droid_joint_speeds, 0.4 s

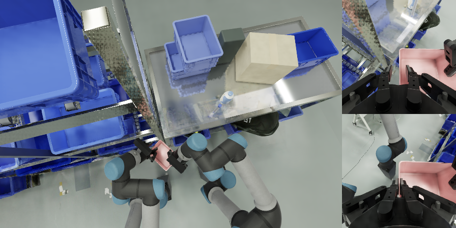R joints -159 -107 84 -64 -61 -104, 212 102 209, -22 43 -87, 83 55 6, 3. L joints -197 -121 98 -92 -115 33, 326 186 223, 24 -51 -83, -83 -54 10, 32. Camera 241 102 1106, 26 -7 -96, -26 -97 0

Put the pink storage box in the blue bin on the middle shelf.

[0.00, 0.00, 0.00, 0.00, 0.00, 0.00, 1.00, -0.04, 0.00, 0.05, -0.06, 0.02, -0.04, 0.79]
